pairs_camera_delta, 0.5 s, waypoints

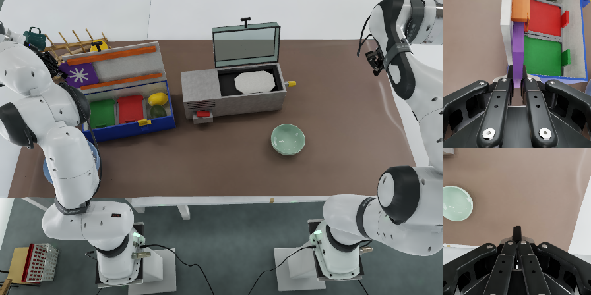R 488 -239 998, 1 44 90, 99 -10 4, 0. L -599 -277 1206, 62 38 69, 24 75 -62, 10. Camera 1163, 0 -44 -90

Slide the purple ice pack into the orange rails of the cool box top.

R: position x=+0 y=+0 z=+0 | L: position x=-2 y=+4 z=+0 rotation rx=-0.7 ry=+0.2 rz=+0.2 grip=-10
